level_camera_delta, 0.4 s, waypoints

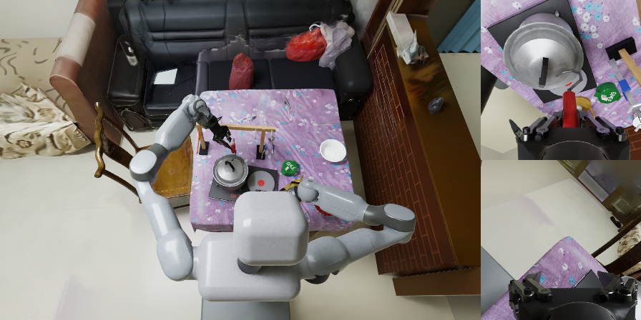R 45 1287 406, -81 58 -6, -45 -56 69, 89. L -43 1154 662, 53 81 -25, 51 -6 86, 23. Camera 1463, 0 89 46, 100 0 0

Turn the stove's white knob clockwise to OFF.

R455523484548439478500 L500500500500500500477
